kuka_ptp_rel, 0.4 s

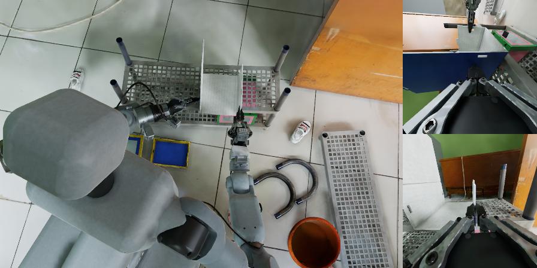R joints -71 47 -6 92 31 31 6, 488 -163 311, 91 42 0, 42 -91 0, 4. L joints 73 -56 5 -107 70 0 -1, 440 -5 328, 76 -63 -18, -14 11 -98, 0. Camera 1 -248 1521, 26 13 -96, 46 -89 0

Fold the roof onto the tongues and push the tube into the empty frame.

R: PTP_REL {A1 -0.84, A2 0.84, A3 1.53, A4 -0.01, A5 -0.40, A6 -0.51, A7 -0.95}
R: GRIP(0.0)
L: PTP_REL {A1 -0.43, A2 0.11, A3 0.42, A4 -0.14, A5 -0.22, A6 0.37, A7 0.13}
